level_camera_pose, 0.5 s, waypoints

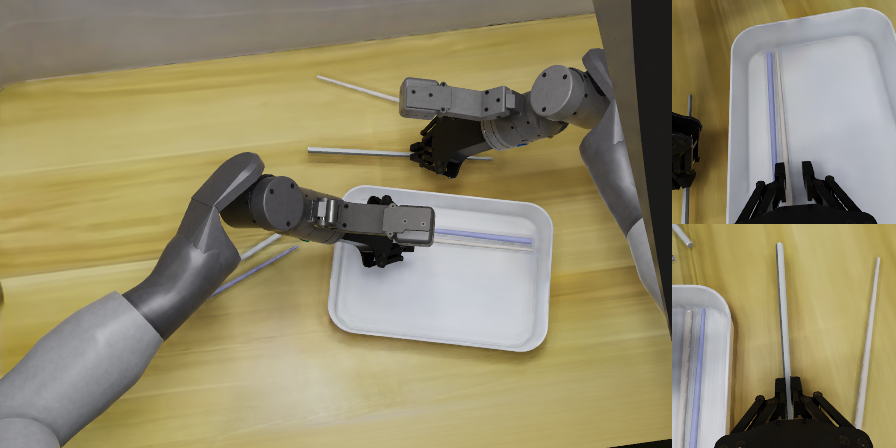R 109 1059 369, -60 80 4, 6 -1 100, 5. L 91 1046 249, 68 73 2, -11 13 -99, 17. Camera 1100, 0 97 25, 100 0 0
R527765342440580504506499600005 L523762312568573502489513401017

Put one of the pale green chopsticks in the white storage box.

R536756320438578500504503600000 L481759309562575524529506404017
